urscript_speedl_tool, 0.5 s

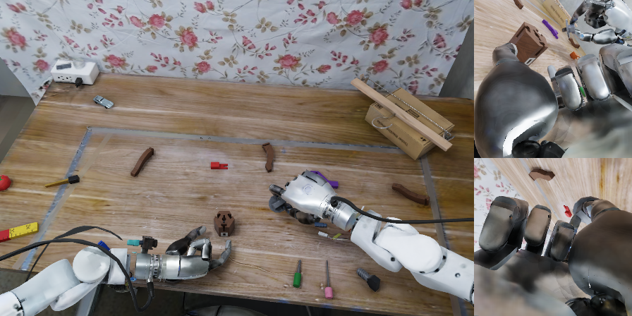R 110 800 461, -46 85 28, 49 50 -71, 9, tips 35 -149 239, 32 -168 240, 29 -143 144, 51 -138 138, 63 -148 117. L -56 846 396, 49 9 87, 87 0 -49, 61, tips -51 135 232, -49 207 231, -14 157 133, 6 159 130, 23 168 117. Camera 891, 0 80 60, 100 0 0

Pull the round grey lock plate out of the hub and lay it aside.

speedl(in_tool([0.041, 0.045, 0.032, 0.17, 0.08, 0.20]), a=5) # right
rq_move(255) # right
set_thumb([0.000, 0.000, 0.000]) # right
set_index([0.000, 0.000, 0.000]) # right
set_middle([0.000, 0.000, 0.000]) # right
set_ring([0.000, 0.000, 0.000]) # right
set_little([0.000, 0.000, 0.000]) # right
speedl(in_tool([0.000, 0.000, 0.000, 0.00, 0.00, 0.00]), a=5) # left
rq_move(82) # left
set_thumb([0.000, 0.000, 0.000]) # left
set_index([0.000, 0.000, 0.000]) # left
set_middle([0.000, 0.000, 0.000]) # left
set_ring([0.000, 0.000, 0.000]) # left
set_little([0.000, 0.000, 0.000]) # left
